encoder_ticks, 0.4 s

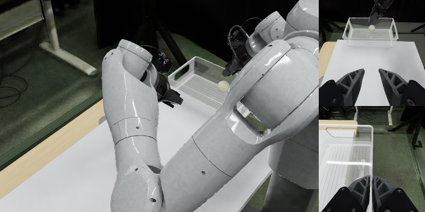R joints -113 -31 80 -121 78 33 -38, 361 -297 84, 57 0 -82, 0 -100 0, 3. L joints 63 -49 -52 -111 1 42 -71, 349 20 190, 1 -63 -78, -100 -2 0, 29. Camera -180 710 931, 48 -58 -66, -77 -63 0
761,1697,2961,673,2935,2427,1615,3,2759,1486,1457,787,2062,2530,1236,29

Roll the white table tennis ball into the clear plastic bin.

804,1652,2913,655,2925,2446,1566,0,2744,1503,1479,787,2028,2529,1260,30
